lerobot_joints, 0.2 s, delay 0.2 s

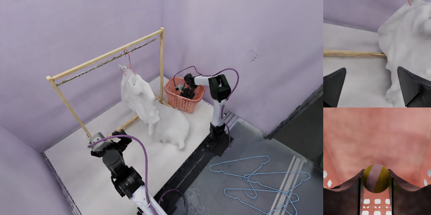R joints -23 108 72 -43 -10 -36, 334 -430 30, 25 10 -96, 26 -97 -3, 35. L joints -1 46 53 -13 20 -29, 298 230 346, 93 -35 -10, -25 -83 50, 88. Camera -105 333 990, 44 -46 -77, -72 -70 0
{"right_j1.pos": -22.7, "right_j2.pos": 107.8, "right_j3.pos": 72.1, "right_j4.pos": -42.8, "right_j5.pos": -10.3, "right_j6.pos": -36.0, "right_grip.pos": 39, "left_j1.pos": -0.6, "left_j2.pos": 46.3, "left_j3.pos": 53.2, "left_j4.pos": -12.5, "left_j5.pos": 19.6, "left_j6.pos": -28.8, "left_grip.pos": 100}

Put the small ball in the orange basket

{"right_j1.pos": -21.8, "right_j2.pos": 108.8, "right_j3.pos": 70.7, "right_j4.pos": -40.6, "right_j5.pos": -8.3, "right_j6.pos": -34.9, "right_grip.pos": 0, "left_j1.pos": -0.6, "left_j2.pos": 46.3, "left_j3.pos": 53.2, "left_j4.pos": -12.5, "left_j5.pos": 19.6, "left_j6.pos": -28.8, "left_grip.pos": 100}
